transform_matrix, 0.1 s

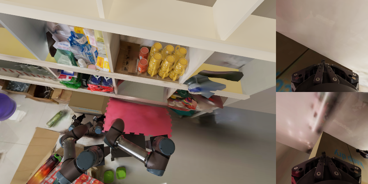R 421 285 192, 65 -3 -76, -16 97 -17, 0. L 505 564 42, 67 -23 -70, -3 94 -34, 0. Camera 76 -3 1923, 34 -12 -93, -14 -99 7
right matrix: -0.743 -0.156 0.651 0.421 -0.229 0.973 -0.028 0.285 -0.629 -0.170 -0.759 0.192; gripper: 0.000
left matrix: -0.739 -0.027 0.673 0.505 -0.247 0.940 -0.234 0.564 -0.627 -0.339 -0.701 0.042; gripper: 0.000

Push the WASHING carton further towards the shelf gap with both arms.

right matrix: -0.746 -0.157 0.647 0.420 -0.232 0.972 -0.031 0.283 -0.624 -0.173 -0.762 0.186
left matrix: -0.743 -0.029 0.669 0.501 -0.250 0.939 -0.236 0.562 -0.621 -0.342 -0.705 0.037
